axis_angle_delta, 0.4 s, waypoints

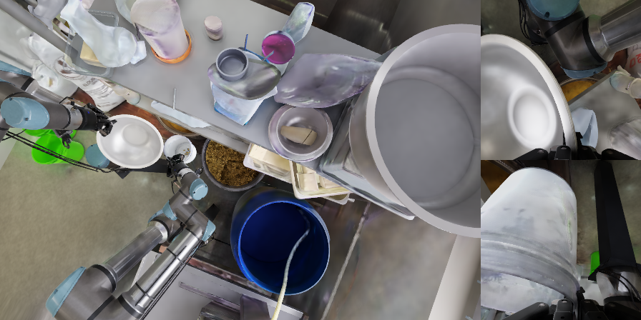R 229 49 191, -11 77 -63, -97 -22 -11, 7. L 219 249 422, 21 10 -97, 25 96 16, 5. Camera 413 -270 1187, 6 6 -100, 70 -72 0

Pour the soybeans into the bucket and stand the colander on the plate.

right position: 2.0 -0.2 -0.3; rotation: 0.00 0.00 -1.00 4.0; gripper: 0.0
left position: 0.0 0.0 0.0; rotation: 0.32 0.49 0.81 0.2; gripper: 0.0
